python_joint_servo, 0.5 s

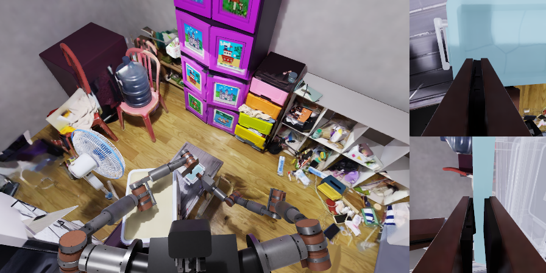R joints -62 84 27 -39 49 -30 79, 530 -16 102, 73 66 -15, -11 -10 -99, 6. L joints -140 -107 147 -35 -33 74 -99, 540 38 145, 5 -6 -100, 67 -74 7, 0. Camera -94 -34 1548, 54 -2 -84, -5 -100 0
right.servo_j([-1.088, 1.468, 0.463, -0.688, 0.861, -0.526, 1.387])
right.gripper.move(0.006)
left.servo_j([-2.435, -1.866, 2.560, -0.610, -0.577, 1.288, -1.736])
left.gripper.move(0.000)

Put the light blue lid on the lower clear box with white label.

right.servo_j([-1.117, 1.432, 0.509, -0.815, 0.916, -0.458, 1.283])
right.gripper.move(0.000)
left.servo_j([-2.434, -1.873, 2.560, -0.599, -0.578, 1.284, -1.735])
